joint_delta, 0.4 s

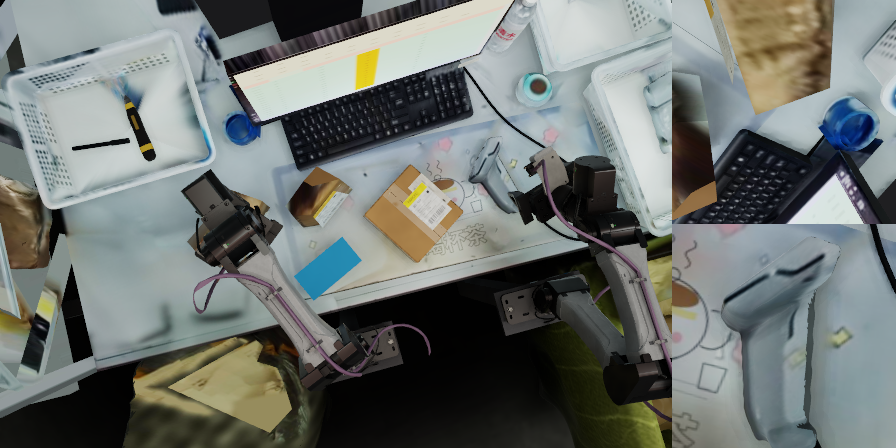R joints -6 61 47 -48 -12 -20, 259 -222 167, 48 16 -86, 29 -96 -2, 89. L joints 22 101 111 -84 2 -108, 342 362 273, 26 7 -96, 74 63 24, 89. Camera 216 207 1247, 6 -1 -100, -26 -97 0

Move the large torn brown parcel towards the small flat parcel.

R498488492488515506501 L503519481497452509501
